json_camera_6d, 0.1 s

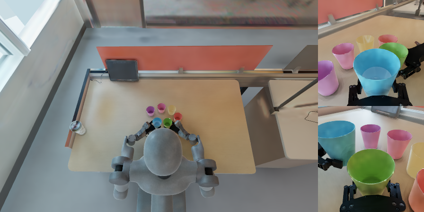R 76 165 1410, -74 -38 55, 63 -69 37, 60. L -18 158 1377, 75 -42 51, 63 69 -36, 61. Camera 1366, 0 -48 -88
{"right": {"position": [0.076, 0.165, 1.410], "rotation": [-0.236, -0.618, -0.750, 0.629, -0.686, 0.367], "gripper": 0.060}, "left": {"position": [-0.018, 0.158, 1.377], "rotation": [0.198, -0.593, -0.780, 0.632, 0.686, -0.361], "gripper": 0.061}}

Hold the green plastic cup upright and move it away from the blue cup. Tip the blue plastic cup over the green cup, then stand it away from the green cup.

{"right": {"position": [0.076, 0.165, 1.410], "rotation": [-0.236, -0.617, -0.750, 0.628, -0.686, 0.367], "gripper": 0.020}, "left": {"position": [-0.018, 0.141, 1.350], "rotation": [0.272, -0.574, -0.772, 0.700, 0.669, -0.251], "gripper": 0.019}}
